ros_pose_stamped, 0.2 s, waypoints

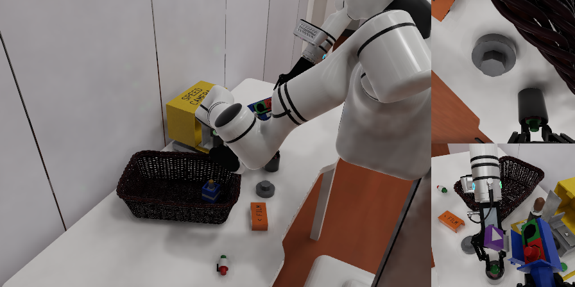R 291 -153 186, 34 55 -77, 90 -44 9, 28. L 266 -63 69, -20 -68 -71, 96 -28 0, 22. Camera -50 783 731, 42 -70 -58, -86 -51 0
right_pose: {position: {x: 0.2909, y: -0.1533, z: 0.1858}, orientation: {x: -0.788, y: -0.511, z: -0.310, w: 0.145}}
right_gripper: {position: 0.0280}
left_pose: {position: {x: 0.2655, y: -0.0634, z: 0.0691}, orientation: {x: 0.739, y: 0.555, z: -0.307, w: 0.228}}
left_gripper: {position: 0.0222}

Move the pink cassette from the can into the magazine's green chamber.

right_pose: {position: {x: 0.2910, y: -0.1530, z: 0.1861}, orientation: {x: -0.786, y: -0.512, z: -0.315, w: 0.140}}
right_gripper: {position: 0.0000}
left_pose: {position: {x: 0.2650, y: -0.0650, z: 0.0660}, orientation: {x: 0.741, y: 0.554, z: -0.304, w: 0.227}}
left_gripper: {position: 0.0000}
